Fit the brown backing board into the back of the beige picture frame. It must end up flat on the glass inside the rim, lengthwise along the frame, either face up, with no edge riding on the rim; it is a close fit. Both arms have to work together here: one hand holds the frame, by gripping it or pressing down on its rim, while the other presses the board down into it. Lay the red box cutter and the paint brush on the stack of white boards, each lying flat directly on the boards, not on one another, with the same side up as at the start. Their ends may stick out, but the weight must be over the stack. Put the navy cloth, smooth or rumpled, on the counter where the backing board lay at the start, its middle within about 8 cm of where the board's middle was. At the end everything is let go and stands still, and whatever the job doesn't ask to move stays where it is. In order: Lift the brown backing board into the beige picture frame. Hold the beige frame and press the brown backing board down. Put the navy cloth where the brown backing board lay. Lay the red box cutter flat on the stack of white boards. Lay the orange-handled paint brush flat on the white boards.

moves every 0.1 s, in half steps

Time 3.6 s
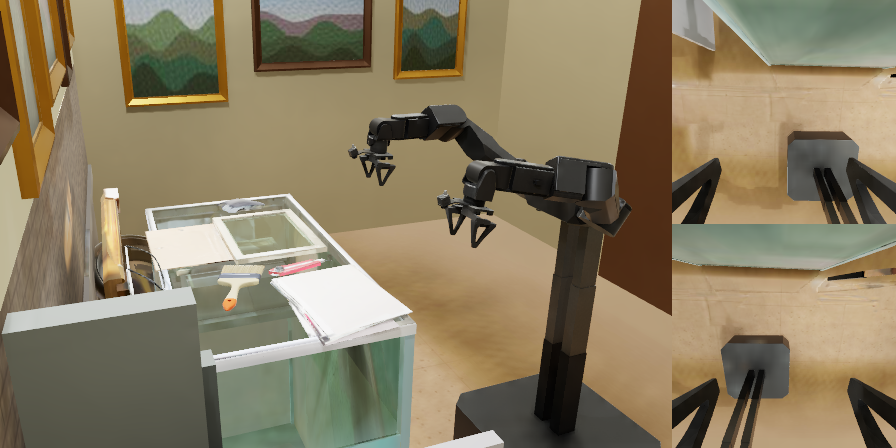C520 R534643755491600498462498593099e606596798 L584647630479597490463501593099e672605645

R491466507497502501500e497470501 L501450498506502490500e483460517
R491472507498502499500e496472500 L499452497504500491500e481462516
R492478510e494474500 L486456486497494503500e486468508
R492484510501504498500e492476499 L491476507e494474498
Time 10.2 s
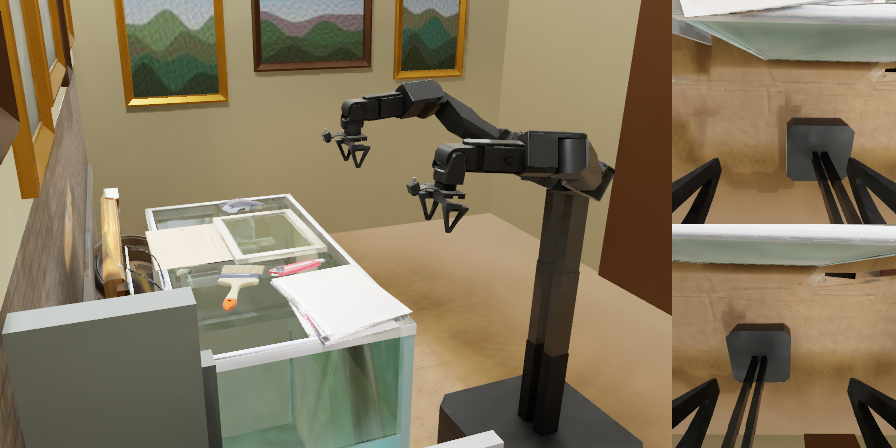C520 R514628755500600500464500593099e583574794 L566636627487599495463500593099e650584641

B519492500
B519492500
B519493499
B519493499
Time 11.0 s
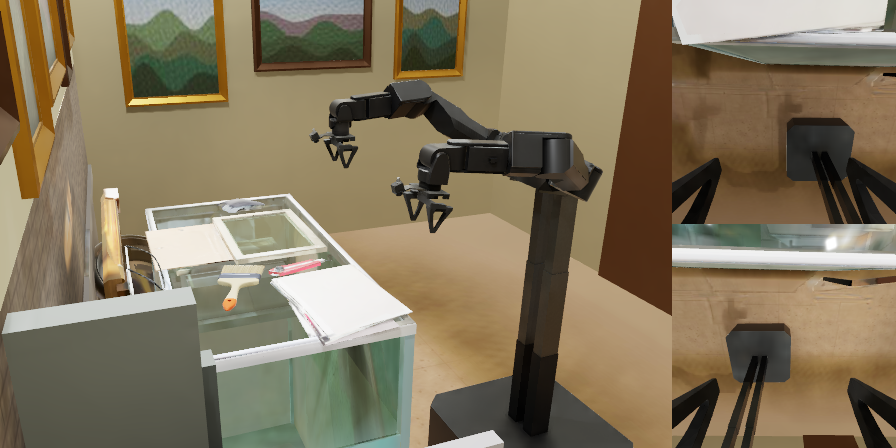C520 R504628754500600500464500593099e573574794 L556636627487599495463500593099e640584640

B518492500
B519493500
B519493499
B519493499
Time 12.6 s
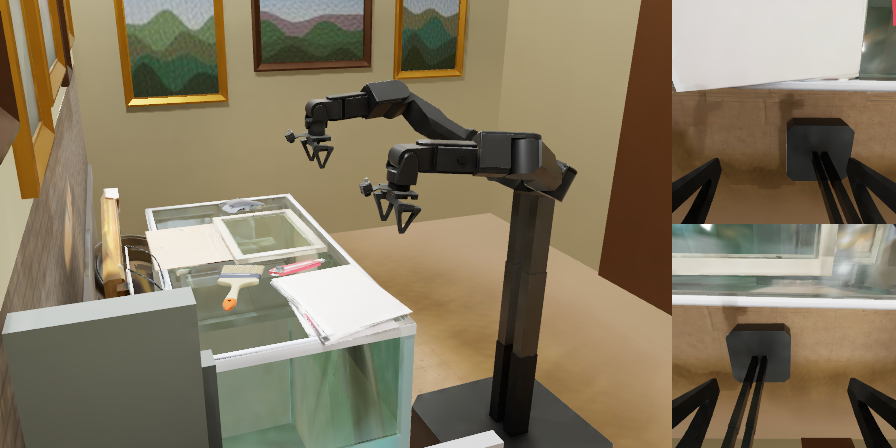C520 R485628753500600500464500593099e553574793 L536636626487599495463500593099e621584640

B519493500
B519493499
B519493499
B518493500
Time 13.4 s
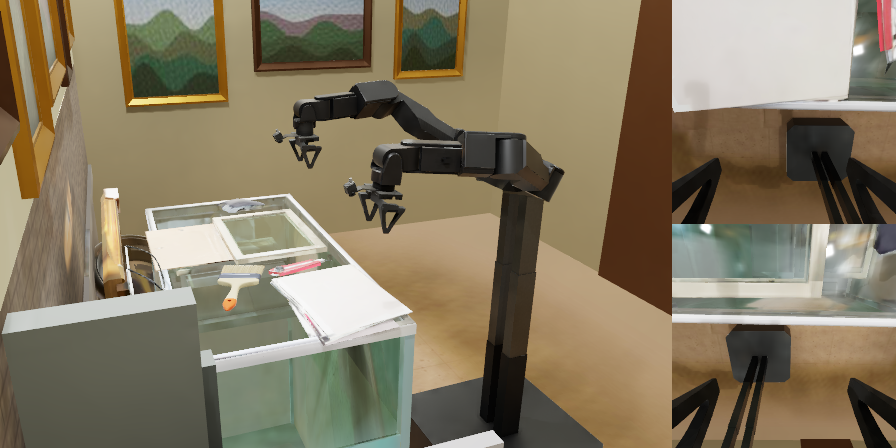C520 R475628753500600500464500593099e544574793 L526636626487599495463500593099e611584639

B519493500
B519493500
B519493499
B519492500
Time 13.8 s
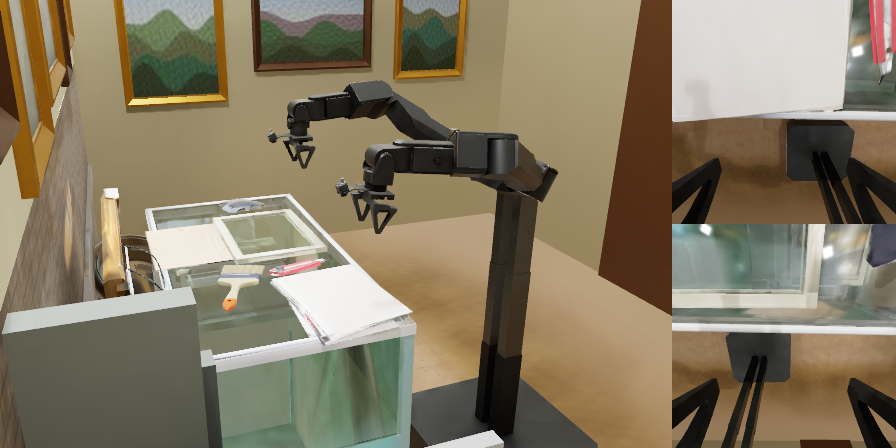C520 R470628753500600500464500593099e539574793 L521636626487599495463500593099e606584639

B519492500
B519492499
B519493499
B519493500
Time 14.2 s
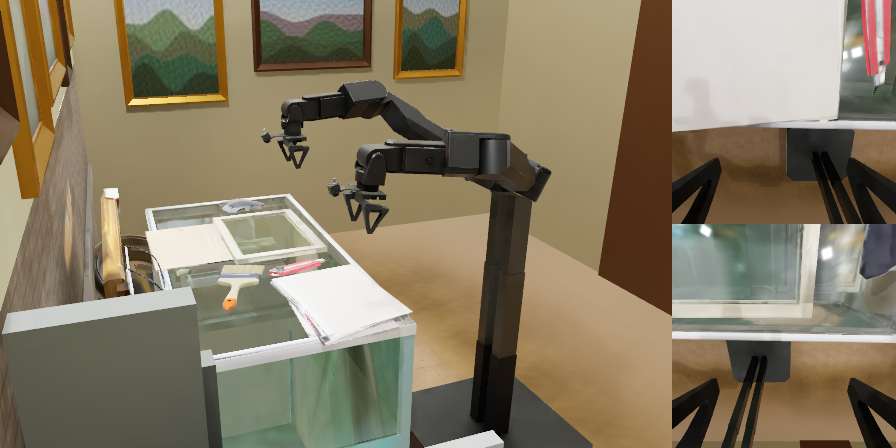C520 R466628753500600500464500593099e535574793 L517636626487599495463500593099e602584639

B519493500
B519493499
B519492499
B519492500
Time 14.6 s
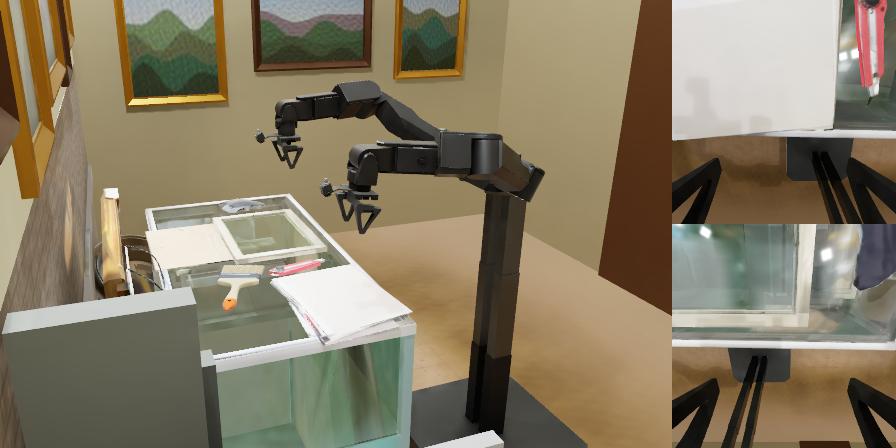C520 R460628753500600500464500593099e529574792 L511636625487599495463500593099e596584639

B519492500
B519493499
B519493499
B519493500
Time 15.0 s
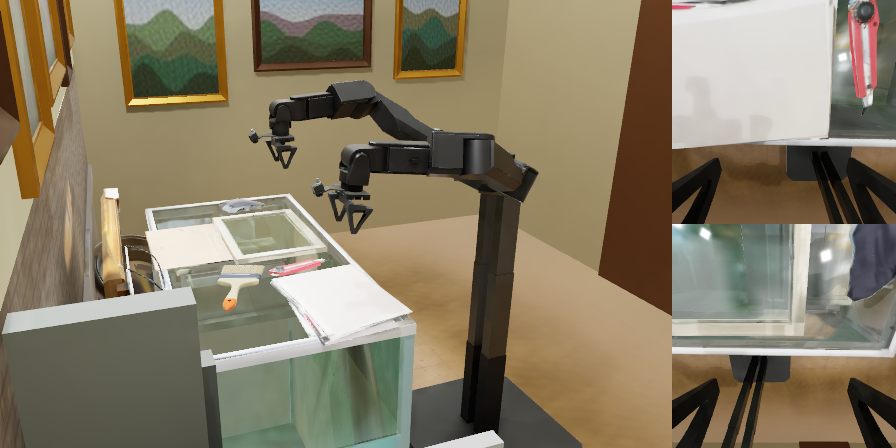C520 R455628753500600500464500593099e524574792 L506636625487599495463500593099e591584638

B519493500
B519492500
B519492500
B519492499
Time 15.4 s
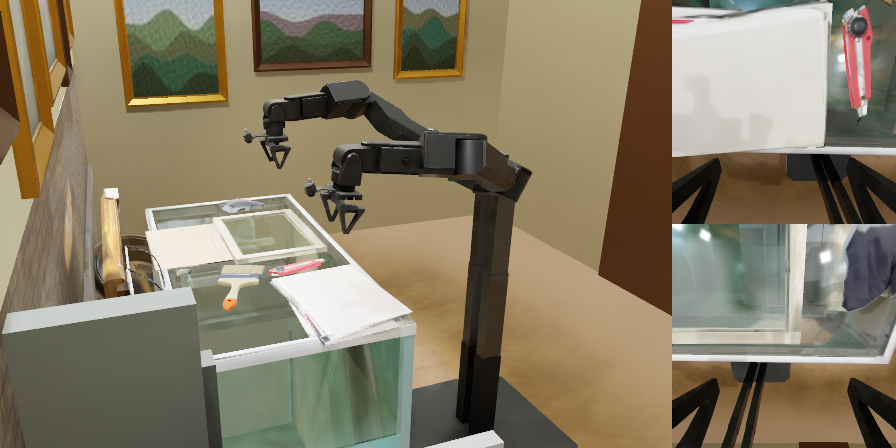C520 R450628753500600500464500593099e519574792 L502636625487599495464500593099e586584638

B519492499
B519493500
B519493500
B519493499
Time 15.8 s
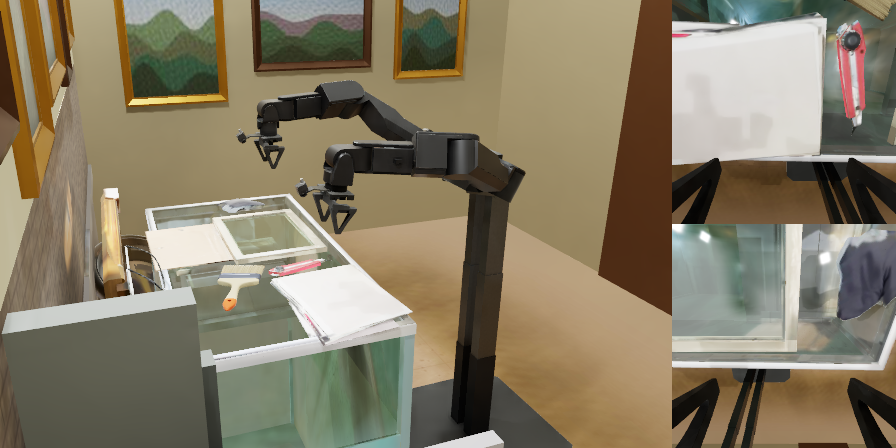C520 R446628752500600500464500593099e515574792 L497636625487599495464500593099e581584638

B518493499
B518492500
B518492499
B519492500
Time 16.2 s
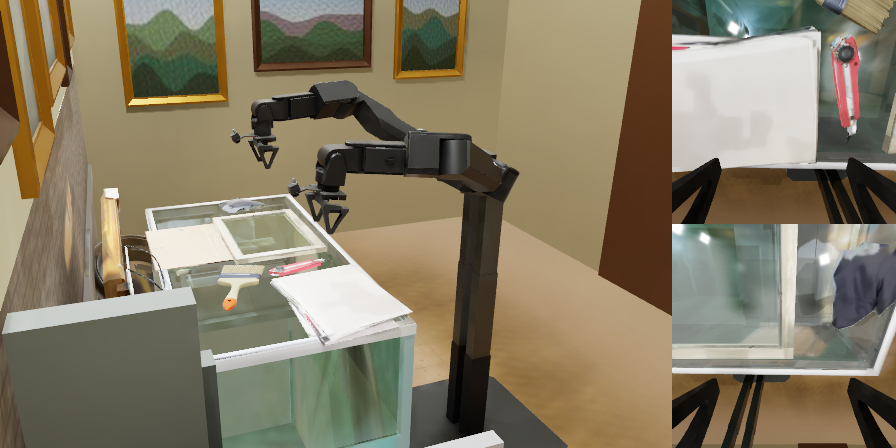C520 R441628753500600500464500593099e510574792 L492636625487599495464500593099e576584638

B519493500
B519493499
B519493499
B519493500
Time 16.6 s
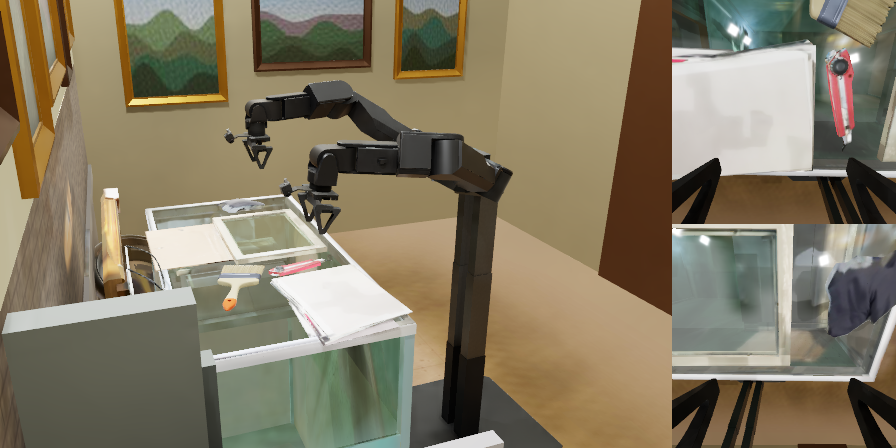C520 R436628752500600500464500593099e505574792 L487636625487599495464500593099e571584638

B519492500
B519492500
B519492499
B519493499
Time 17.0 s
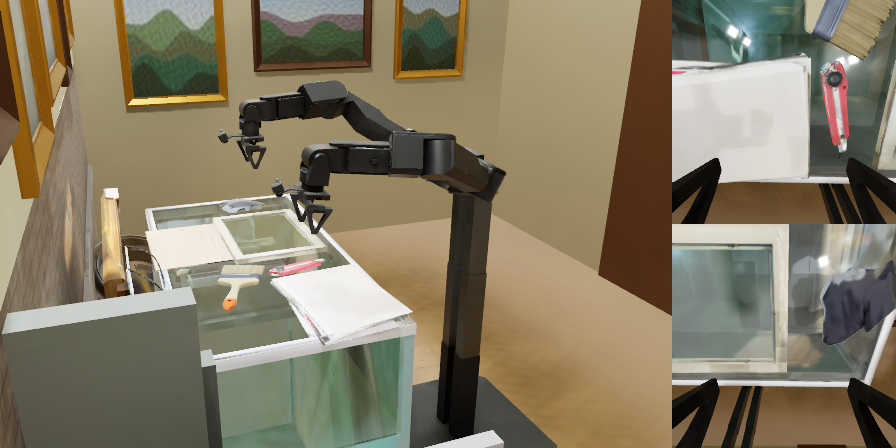C520 R431628752500600500464500593099e500574792 L482636625487599495464500593099e566584638

B519493500
B519493500
B519493499
B519492499
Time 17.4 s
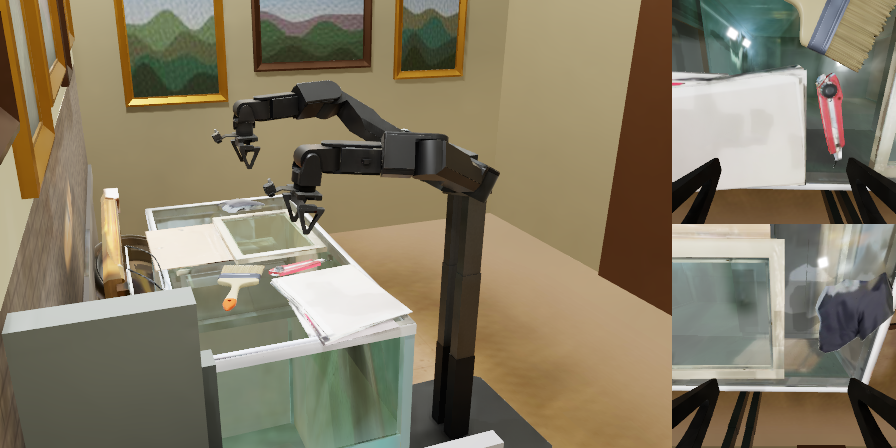C520 R426628752500600500464500593099e495574791 L477636624487599495464500593099e561584637

B519492500
B519492500
B519493500
B519493499
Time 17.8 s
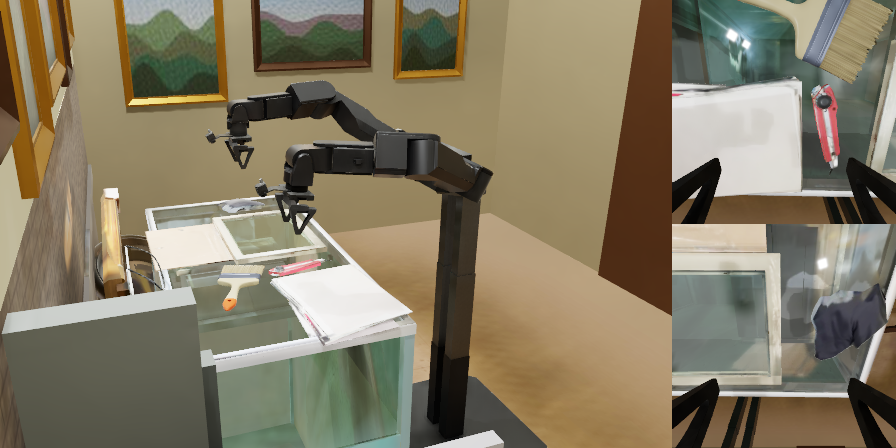C520 R421628752500600500464500593099e490574791 L472636624487599495464500593099e556584637

B519493499
B519493500
B519492500
B519492499
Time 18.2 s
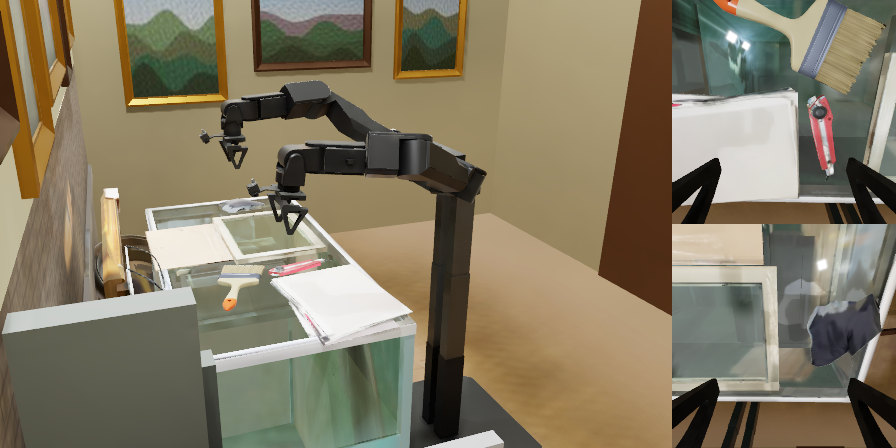C520 R416628752500600500464500593099e485574791 L467636624487599495464500593099e552584637

B519492499
B519492500
B519493500
B519493500
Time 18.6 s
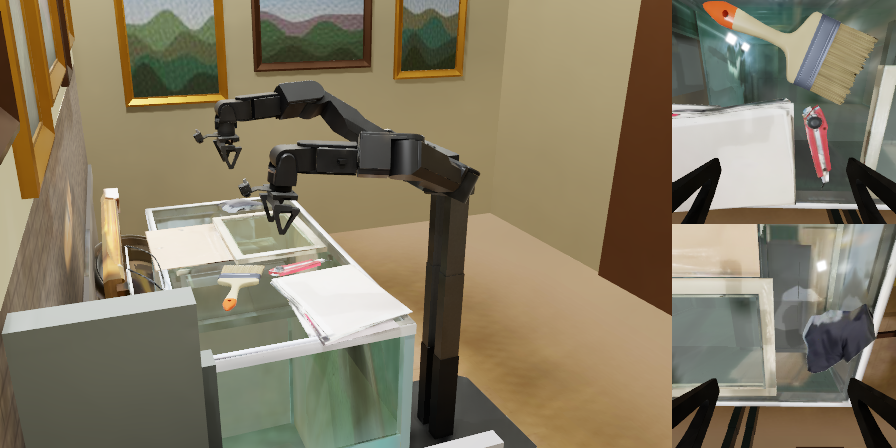C520 R411628752500600500464500593099e481574791 L462636624487599495464500593099e546584637

B519493499
B519493499
B519492500
B519492500
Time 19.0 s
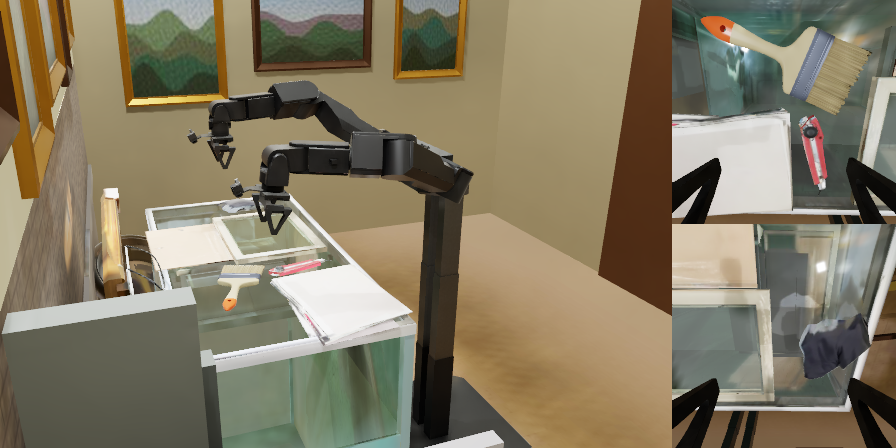C520 R407628752500600500464500593099e476574791 L457636624487599495464500593099e542584637

B518492499
B518493499
B519493500
B519493500
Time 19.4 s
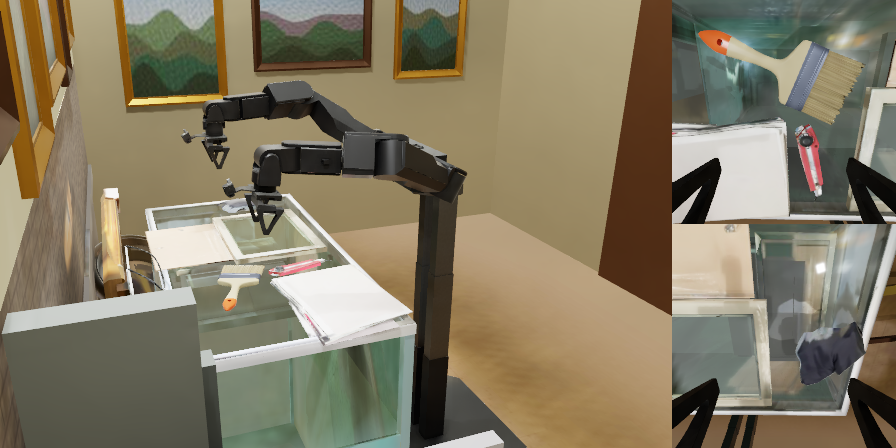C520 R402628752500600500465500593099e471574791 L452636624487599495464500593099e537584637

B519493500
B519492500
B519492499
B519492499
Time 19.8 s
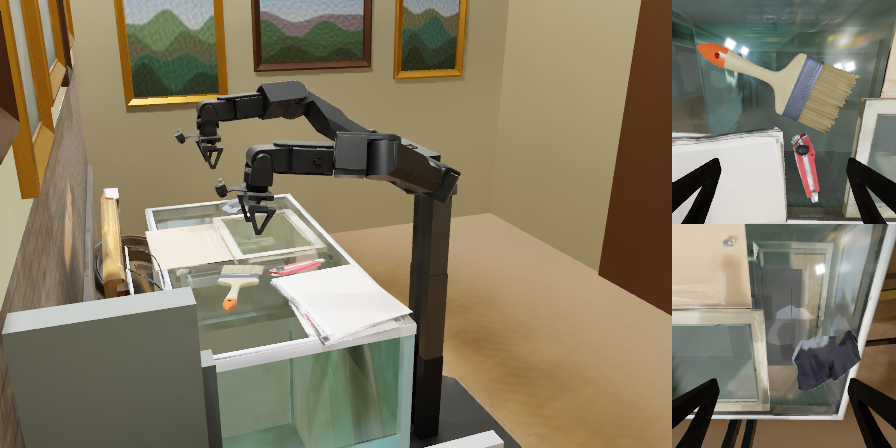C520 R397628752500600500465500594099e466574791 L447636624487599495464500593099e532584636

B519493500
B519493500
B514494499
B509496499
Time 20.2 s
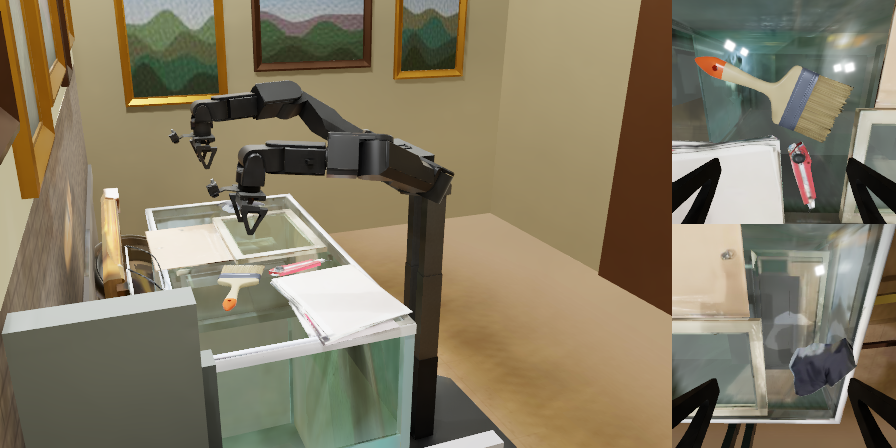C520 R392628752500600500465500594099e462574791 L442636624487599495464500593099e527584636

B505497500
hold
hold
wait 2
R493514485497500503500 L481508516501502503500
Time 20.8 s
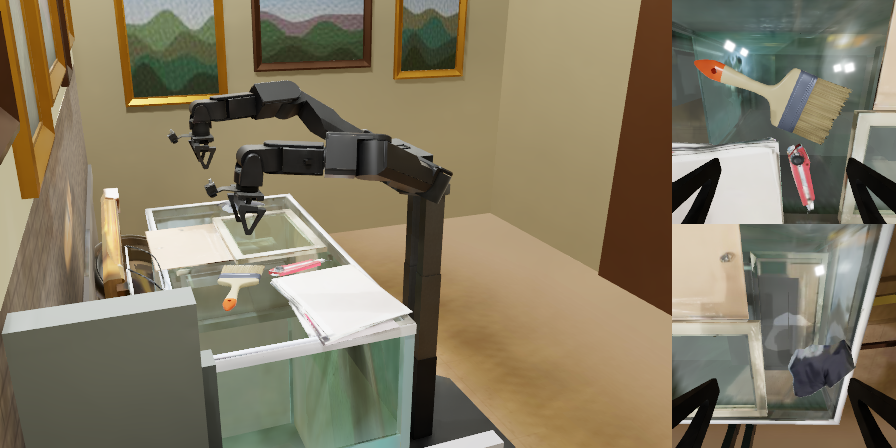C520 R391628752499600500465500594099e460575791 L441636624486599495464500593099e526585637

R486528469492498505500 L462518533504502506500
R485544456490498505500 L451530544504502506500
R486552448490498505500e468548501 L441536555504504506500
R487548444490496505500e468552501 L443532555505502504500
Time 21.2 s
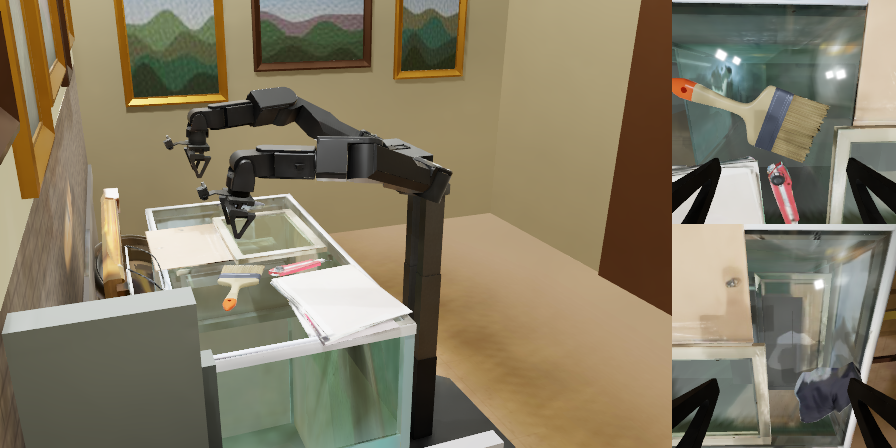C520 R387635745492600495464502593099e457580790 L433641631481598497465496594099e520587639

R500530455486494497500 L465518532
R490526469490498503500 L463518529503500503500
R479530460488500508500 L453522534505500508500
R483542449487498506500e472554494 L443534549506502507500
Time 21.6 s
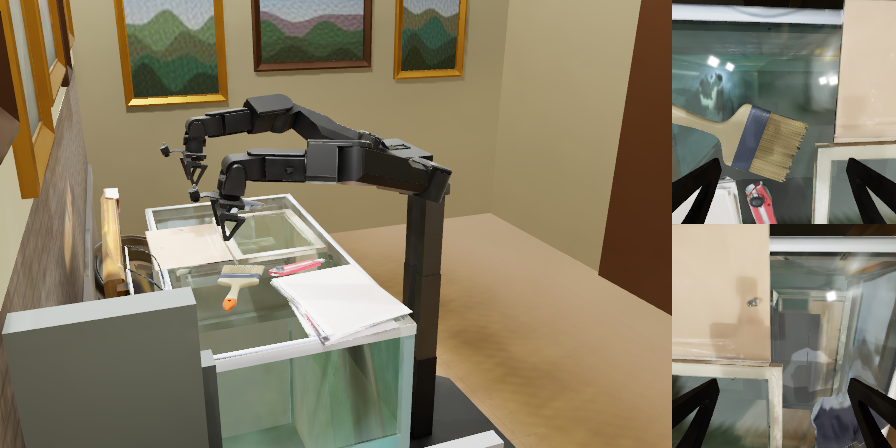C520 R383641739487598489463506593099e454586789 L424645637477597499466492594099e514590642

R495544457493498502500e474554496 L460526543
R501544447484496496500 L460522538503502503500
R486534452487496506500 L452520535505500508500e466532517
R483536444486498508500 L444532547506500507500e455542524
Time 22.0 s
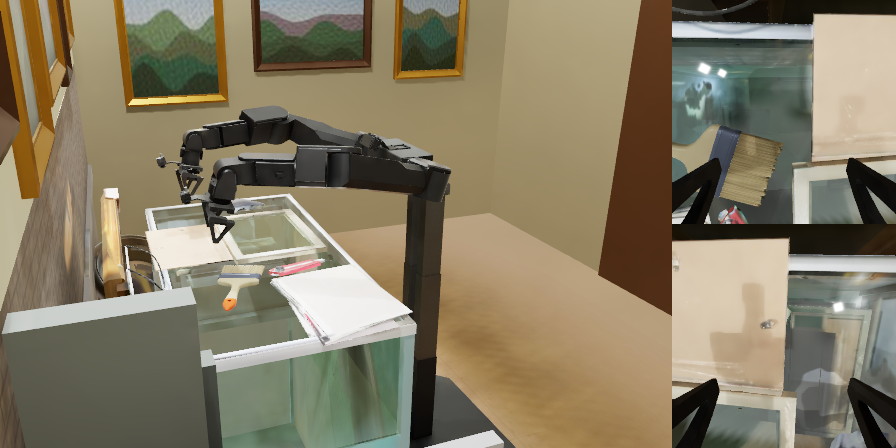C520 R380649731484597481462512592099e450595788 L416649644473596502467489594099e507594646

R495534457493498502500 L459530540506500502500
R497540463493498502500e485544488 L460524538503500503500
R490534460489498507500e485546494 L453520534503500508500
R494544453482498502500 L444532545505500508500
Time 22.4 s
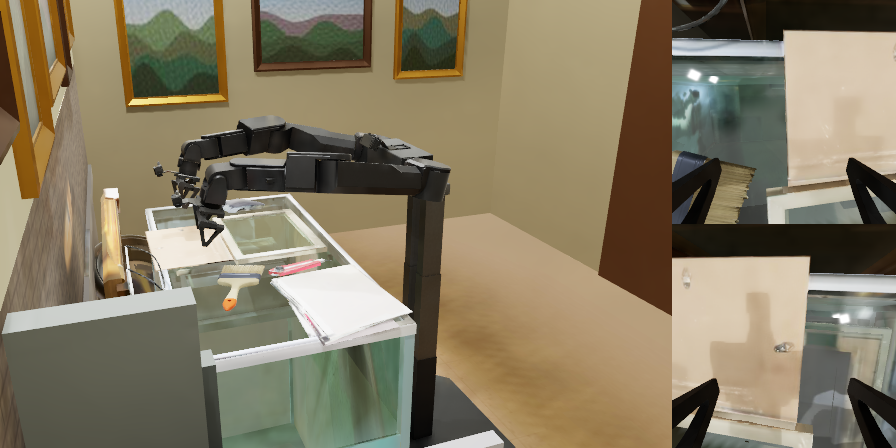C520 R377656724480595475460515590099e448602785 L407653651469595504468486594099e500599652

R497536469491498501500 L462532537
R502536473 L468536535504502501500
R497538473 L463536529505500504500
R500540477 L469536527e474538522
